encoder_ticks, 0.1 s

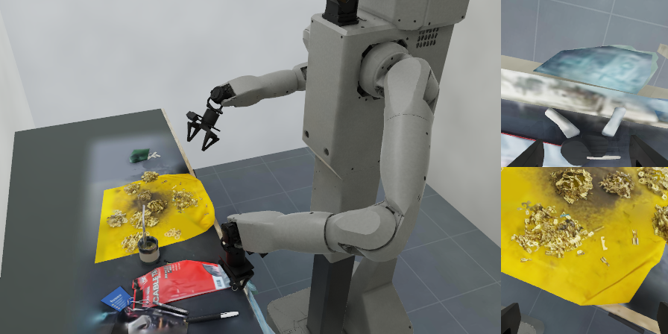R joints 37 -39 -24 119 -25 -46 26, 400 -442 175, 61 21 -76, 32 -95 0, 89. L joints 52 44 -91 -93 -43 -23 62, 485 145 22, 1 -1 -100, -14 99 -1, 57. Torso joints -43. Base. Camera 861 1073 1138, -34 -75 -57, -91 42 0
2470,1608,1778,3397,1764,1524,2339,89,2642,2543,1014,995,1561,1783,2756,57,-43,0,0,2048

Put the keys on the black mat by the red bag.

2470,1608,1778,3397,1764,1524,2339,89,2633,2538,1021,1006,1553,1777,2759,57,-43,0,0,2048
